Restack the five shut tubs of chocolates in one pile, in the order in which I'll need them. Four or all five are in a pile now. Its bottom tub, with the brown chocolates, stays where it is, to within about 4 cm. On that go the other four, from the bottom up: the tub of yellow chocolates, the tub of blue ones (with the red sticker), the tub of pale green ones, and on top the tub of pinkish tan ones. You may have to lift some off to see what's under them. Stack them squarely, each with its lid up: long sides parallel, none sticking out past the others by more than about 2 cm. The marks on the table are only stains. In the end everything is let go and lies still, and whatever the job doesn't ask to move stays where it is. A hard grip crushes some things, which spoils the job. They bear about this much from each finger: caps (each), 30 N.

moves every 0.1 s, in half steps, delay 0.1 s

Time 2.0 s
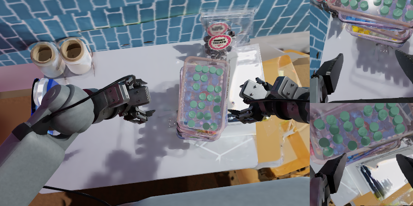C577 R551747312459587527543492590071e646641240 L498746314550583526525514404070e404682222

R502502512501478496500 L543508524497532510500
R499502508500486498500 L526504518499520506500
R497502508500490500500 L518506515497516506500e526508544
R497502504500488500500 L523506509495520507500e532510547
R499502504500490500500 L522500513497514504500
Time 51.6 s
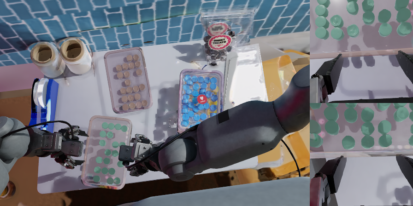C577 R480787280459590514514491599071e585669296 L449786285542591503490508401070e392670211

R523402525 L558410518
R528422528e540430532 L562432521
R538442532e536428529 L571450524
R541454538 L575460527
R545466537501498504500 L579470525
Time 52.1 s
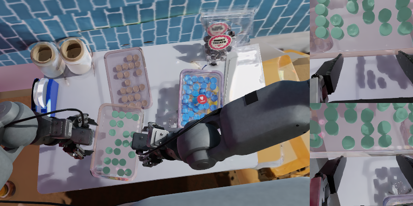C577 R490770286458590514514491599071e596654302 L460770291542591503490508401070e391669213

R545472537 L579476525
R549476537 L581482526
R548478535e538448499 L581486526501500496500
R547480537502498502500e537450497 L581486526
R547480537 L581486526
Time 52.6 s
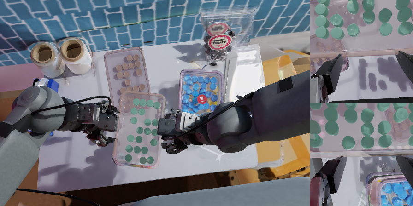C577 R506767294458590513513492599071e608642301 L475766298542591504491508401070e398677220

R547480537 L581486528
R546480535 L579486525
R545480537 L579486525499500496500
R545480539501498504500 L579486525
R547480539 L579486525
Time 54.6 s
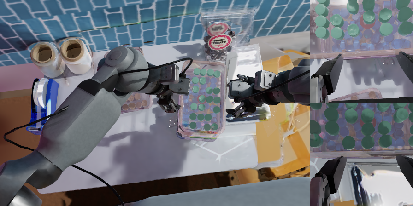C577 R549768316458590512510492599071e630626287 L518767320543590505494508401070e429692246

R483504504e498514500 L515508492
R483504504e498514498 L515508492
R484498502 L518502490
R486494502 L518498490
R483492504 L516498490
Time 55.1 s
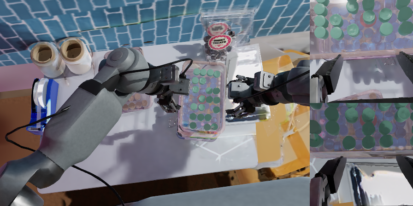C577 R549770317457590512510491599071e629628287 L519770321543590505494508401070e430693246

R483492504 L516498490
R483492504 L516498490
R483492504 L516498490
R483492504 L516498490
R483492504 L516498490
R495490503 L503496492500500498500
R508488503 L491494493
R516486502 L483490493
R524488503500498500500 L476490499
R512470502 L482472499
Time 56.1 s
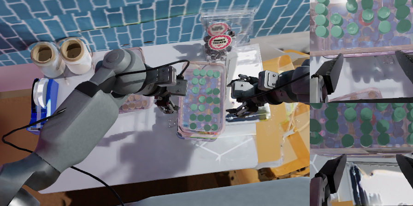C577 R550768316456589511508492599071e631626285 L517768320544590505493509401070e428692245

R499450508 L488452498498498498500
R478438515500498500500 L479438509500496498500
R463434521498494500500 L461436517502494500500
R445448533498492502500 L449452521504492501500
R436466537496492501500e473504533 L442468522504492499500
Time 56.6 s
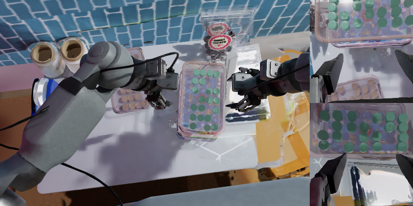C577 R547756319456589508505494600071e632621284 L510757321544590506496509400070e422690244

R438488536496492499500e464516541 L435488519502490500500
R440498540496492499500 L433500519500490500500
R441508534494492497500 L435508517500492500500
R442510540496492497500 L430512520502490500500
R442512538496492499500 L433514519502490500500
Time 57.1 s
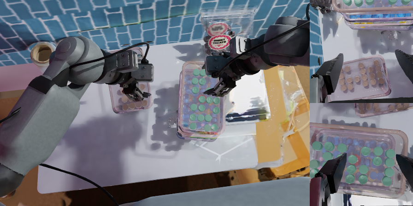C577 R530754326456590500496499600071e621624296 L494754327543589512504511401070e414687241

R442514538496492499500 L433516519502490500500
R440514538496492499500 L433516519502490500500
R438512538496492499500e441532534 L429518518500490500500
R442516540496492499500e439536530 L431522516500490500500
R442522540496494499500 L433526519500490500500
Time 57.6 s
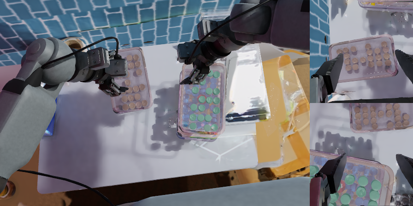C577 R515758334456590491487504599071e605630306 L478758332542589517511514402070e410685237

R446532539496494499500 L437534515500490500500
R449538535496494499500 L439540516500490500500
R459548531498496500500 L448552509500492500500
R464554529498498500500 L454560510500494500500
R477564521498498500500 L465568503498494500500
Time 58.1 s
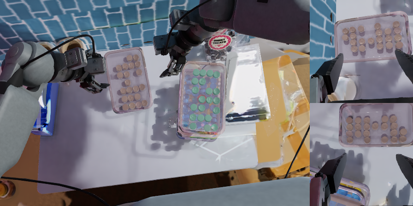C577 R501767341457589485481507598071e587639312 L464767337541589522518516403070e408684235

R483562520 L475564503
R496542514 L486542500
R501536510 L490536499
R499534508500500498500 L496536501
R498534502 L496538497
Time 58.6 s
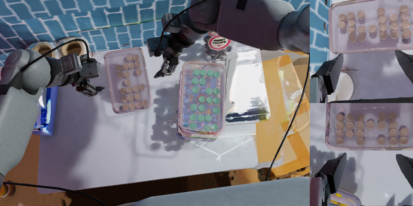C577 R498779343457589484480508598071e577649311 L460779338541589522520515403070e411686236

R500528502e488534486 L496530497
R506524503e494530485 L496524499
R500518502 L498520500
R499514504 L500516498
R497506504 L500510498
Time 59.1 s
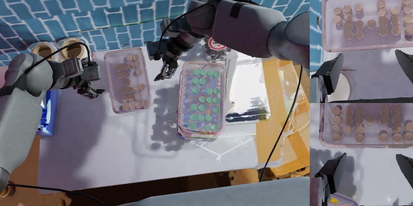C577 R498785343458589484480508598071e573655309 L459785338541589522520515403070e413687238

R500506502 L500510500
R499508504 L500512500
R498512502 L500514498
R500512502 L498514498
R500506502 L498508500
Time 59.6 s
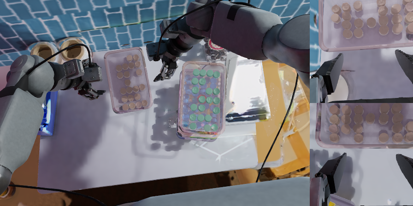C577 R497788344458589484480508598071e571657308 L460788338541589522520515403070e414687238

hold
Re503508494
Re503508494
hold
R506502503
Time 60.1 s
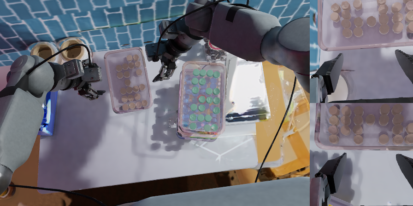C577 R497788343458589484479508597071e571659307 L459788338541589522520515403070e414687239

R506502503
R504500501
hold
hold
hold
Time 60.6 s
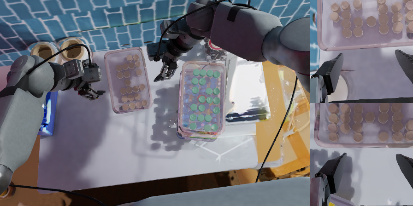C577 R498788344458589484480508598071e570659307 L459789338541589522520515403070e415688239

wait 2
R498520500 L502520498502498500490
R496540501 L502540498502498500490
R492550499 L505554493498498500493
R494552501 L505556497
R492536503 L512536504
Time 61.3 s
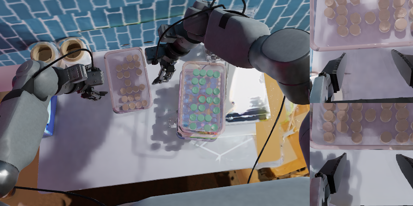C577 R496796343458589483479508597071e564665304 L460796338541588523521515403061e418689240

R486520502e451528475 L516518502
R481506503e466516485 L520506505
R476500499e471510490 L520502505
R482496497 L514498504
R482492495e490500499 L516494502
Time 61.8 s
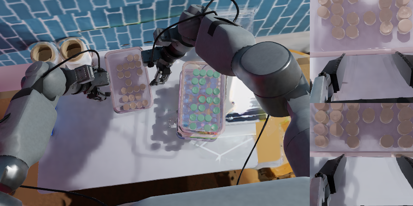C577 R494800343459590484480508598071e556669300 L463800338540589522521515403061e421690242

R482482495e509492507 L514484504
R482474497e522486513 L514474504
R478462497e532478519 L512462504
R479454495 L512456502
R480466495499496504500 L514468504
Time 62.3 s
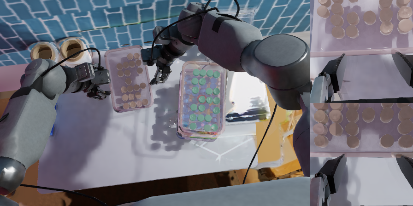C577 R494796343460590484481508598071e561666302 L464796338539589522521515403061e420690241

R479482495499496506500 L512486504
R481492493 L512494500
R481494493 L512494500
R481494493 L512494500
R480494495 L512494502
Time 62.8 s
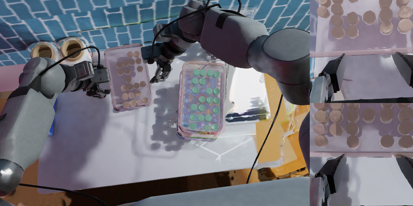C577 R494793344459590484480508598071e564664304 L464793339539589522521515403061e419689240

R479494495 L510494501
R479492495 L510494501
R481494493 L510496501
R481494493 L512496502
R483494493 L512496502
R483468493 L512470500
R483444493 L512446500
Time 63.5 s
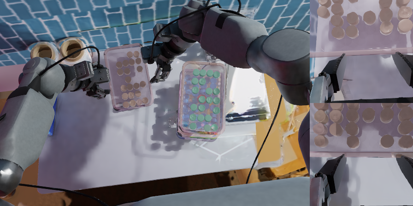C577 R494793343459590484480508598071e566663304 L464793338539589522521515403061e418689240

R480408497 L511410506
R480388497 L511390506
R489380494 L520382505502504498500
R497382490499500504500 L528384500502504498500
R513402482500502502500e579454497 L543402494503506496500
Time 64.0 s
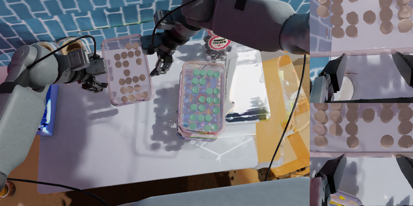C577 R495771343459590484481509598071e581650309 L464771338539590521521514403061e411686236

R520418477501504504500e579466487 L552418491505508497500
R529440470499504504500 L561442484502508498500
R533452468499504504500 L565456483502510498500
R539466465499506504500 L570470480500510498500
R544474464499506504500 L574476478501510496500
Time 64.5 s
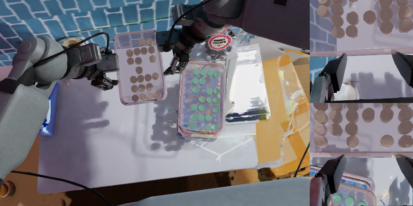C577 R505756338458590487486508599071e601641306 L475756335540590520516515402061e409684236

R544482464500506502500 L576484478501510496500
R544486464500506502500 L574488478500510498500
R546490462499506504500 L576490477500510498500
R548492464497506504500 L578490477501512496500
R546494462497504504500 L578492475501512496500
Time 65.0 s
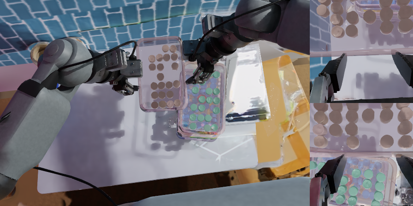C577 R521754331457590490494508599071e616636297 L490754330541589517509515402061e413687238

R546494464499504504500 L576492475500510498500
R546494464500506502500 L577494473500510498500
R546494464500506502500 L577494473501510496500
R544496464499506504500e544496450 L576496475501510496500e540520506
R539498467501506504500e539498451 L570498476500510498500e542520506
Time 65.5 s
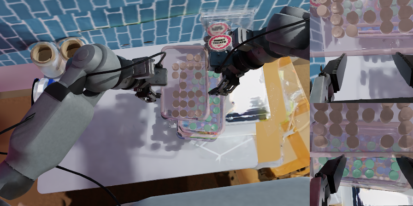C577 R536754324457590492500509600071e628633287 L505754325542589515502515401061e419689241

R518496476 L549498481498506498500
R509496481 L541500484498506498500
R508498483499500504500 L540502486498506498500
R510502483 L542502486499506496500
R502502486499500504500 L532506488
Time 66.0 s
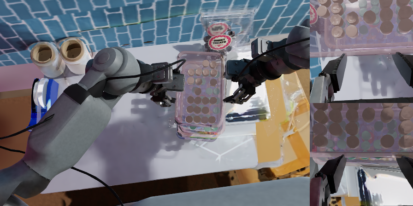C577 R545755319457590494504509600071e634632279 L515755322543589512497515401061e425692242

R497504490 L528508490
R495506489501500504500 L526508490
R493504491 L523504491
R489504492 L521504491500504498500
R487504494 L517506494
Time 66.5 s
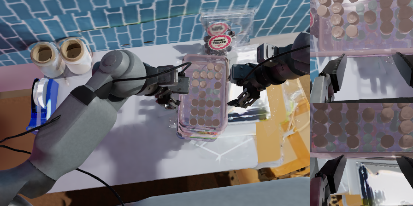C577 R548757318457590495506508599071e635632277 L518757321543589512496515401061e427693242

R484506496 L515508494e516508490
R484506498 L513508494e516508490
R484500496 L513502494
R484496498 L513498494
R484494498 L513496494
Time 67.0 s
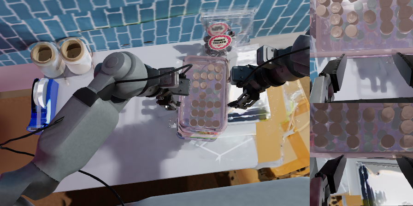C577 R548759317457590495506508599071e635633277 L518760321543589512496515401061e428694241

R484494498 L513496496
R484496498 L513496496
R484496498 L513496494
R484494498 L513496494
R484494498 L513496496
R492494497 L505496495
R499492496 L497494495
R513490496 L486492498
R525490497 L474492500
R528474500 L471476502
R524458499 L476458501
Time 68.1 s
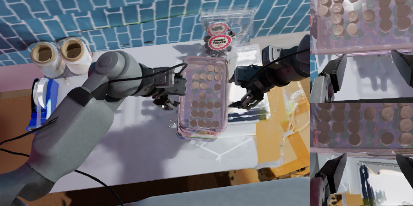C577 R550757316455589495505508600071e637631275 L516757320545589511495515401061e426693241

R522430501 L477428505
R526410502 L473406508
R523416505 L474412510
R520430503 L477426509
R512462502 L485462506
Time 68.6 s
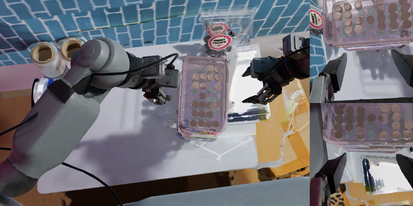C577 R556739316455589494504509600071e642624266 L510740320545589511495514401061e420689243

R507488505 L493486507
R504502501 L496500499e490494503
R506502499 L496502499e490494503
R506502501 L493502503
R504502501 L496502501
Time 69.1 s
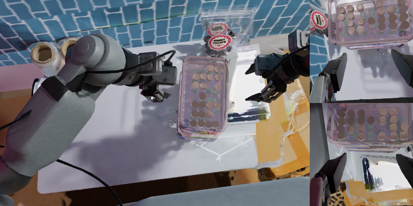C577 R556736316455589495504508600071e643622264 L509736320545589511495515401061e418688244

R504502501 L496502501
R504502501 L496502501
hold
hold
hold
hold
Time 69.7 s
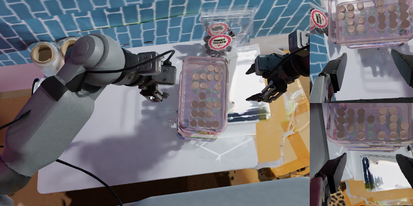C577 R557736316455589495505508600071e643622264 L509736321545589511495515401061e417688244

hold
hold
hold
hold
hold
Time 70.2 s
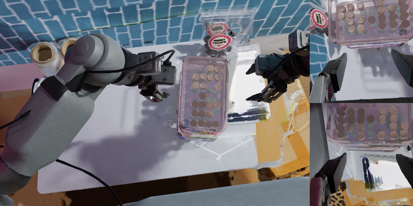C577 R557736316455589495505508600071e643622264 L509736321545589511495515401061e417688244

hold
hold
hold
hold
hold
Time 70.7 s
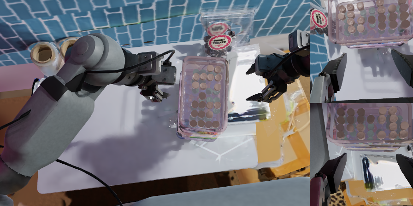C577 R557736316455589495505508600071e643622264 L509736321545589511495515401061e417688244

done
